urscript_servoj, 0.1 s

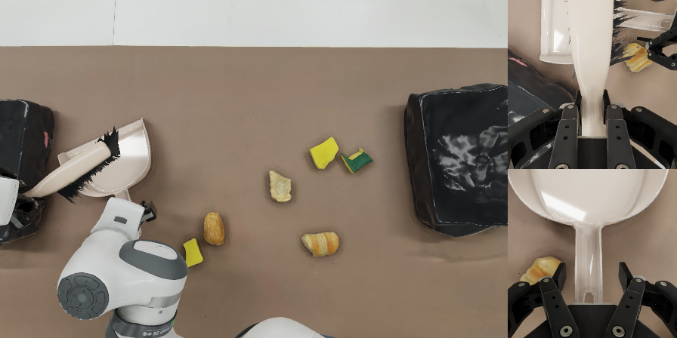R joints 45 53 20 -59 -34 124 48, 491 288 69, 34 14 -93, 41 -91 2, 67. L joints 7 -7 -9 -119 -2 113 59, 523 426 216, 0 0 -100, -83 -56 0, 24. Camera 496 25 856, 12 -4 -99, -1 -100 3
servoj([0.7796, 0.9302, 0.3561, -1.0231, -0.6019, 2.1726, 0.8402]) # right
rq_move(60) # right
servoj([0.1302, -0.1249, -0.1540, -2.0705, -0.0270, 1.9702, 1.0249]) # left
rq_move(186) # left

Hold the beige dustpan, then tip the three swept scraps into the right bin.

servoj([0.7990, 1.0059, 0.3478, -0.9248, -0.6138, 2.1827, 0.8219]) # right
rq_move(58) # right
rq_move(255) # left
